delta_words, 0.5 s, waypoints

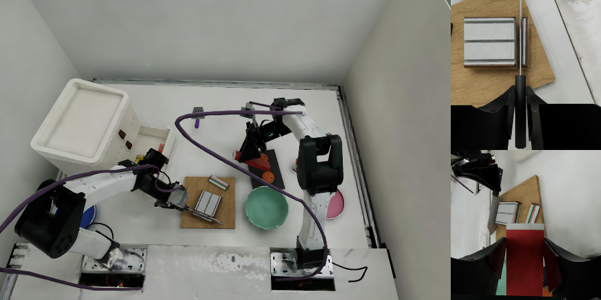R 72 825 423, -89 41 -22, 10 62 77, 50. L -130 900 260, 73 62 -29, -36 -1 -93, 14. Camera 963, 2 88 47, 100 -2 0

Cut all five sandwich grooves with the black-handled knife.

R right 0 tipaway 0 close 15 L right 4 up 9 near 1 tipright 2 close 14
